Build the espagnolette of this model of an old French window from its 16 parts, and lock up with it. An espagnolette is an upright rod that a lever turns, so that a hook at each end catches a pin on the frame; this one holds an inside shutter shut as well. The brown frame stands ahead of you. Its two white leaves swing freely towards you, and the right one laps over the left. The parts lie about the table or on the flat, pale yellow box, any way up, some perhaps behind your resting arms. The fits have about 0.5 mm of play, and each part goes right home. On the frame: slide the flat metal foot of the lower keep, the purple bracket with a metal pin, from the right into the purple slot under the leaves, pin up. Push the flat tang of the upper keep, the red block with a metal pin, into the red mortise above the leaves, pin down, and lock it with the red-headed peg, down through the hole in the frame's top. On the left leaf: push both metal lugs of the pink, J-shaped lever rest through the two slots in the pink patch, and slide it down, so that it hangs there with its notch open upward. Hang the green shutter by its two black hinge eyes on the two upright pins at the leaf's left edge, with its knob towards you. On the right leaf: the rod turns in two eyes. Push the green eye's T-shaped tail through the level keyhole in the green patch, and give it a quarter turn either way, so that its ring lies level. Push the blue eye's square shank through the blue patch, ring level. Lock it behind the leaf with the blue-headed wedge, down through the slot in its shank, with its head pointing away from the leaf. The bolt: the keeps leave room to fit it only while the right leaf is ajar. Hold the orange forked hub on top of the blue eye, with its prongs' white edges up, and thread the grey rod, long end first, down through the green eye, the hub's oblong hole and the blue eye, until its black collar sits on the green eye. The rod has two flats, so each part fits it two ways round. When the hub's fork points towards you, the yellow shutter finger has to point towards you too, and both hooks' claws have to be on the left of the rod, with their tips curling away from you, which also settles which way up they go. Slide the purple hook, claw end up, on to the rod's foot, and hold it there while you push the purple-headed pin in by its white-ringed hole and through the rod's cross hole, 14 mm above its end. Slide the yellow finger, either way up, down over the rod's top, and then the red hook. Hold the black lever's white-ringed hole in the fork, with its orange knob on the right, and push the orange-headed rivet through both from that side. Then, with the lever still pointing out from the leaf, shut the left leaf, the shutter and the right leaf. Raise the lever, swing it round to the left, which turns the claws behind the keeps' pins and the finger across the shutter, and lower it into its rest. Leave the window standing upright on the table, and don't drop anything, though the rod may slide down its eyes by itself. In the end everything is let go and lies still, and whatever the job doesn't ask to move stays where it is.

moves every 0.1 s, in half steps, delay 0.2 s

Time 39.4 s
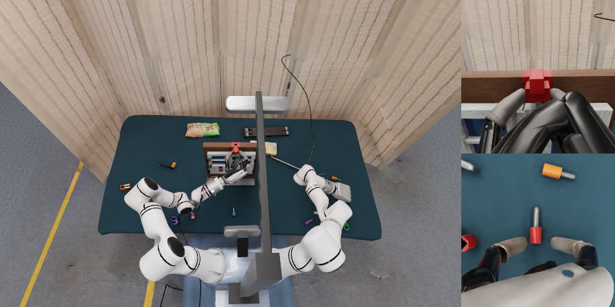C560 R635806377501597523599501490031e598738325 L509739396497502600600503503025e428710340

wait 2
L500500500500500500518
L500500500500500500518
L500500500500500500516
L500500500500500500505
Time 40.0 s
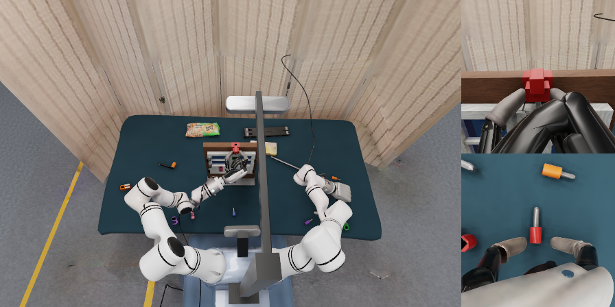C560 R635806377501597523599501490031e598738325 L509739396497502600600503503028e428710340

hold
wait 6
R499512501
R497522503497500500500
R494524503
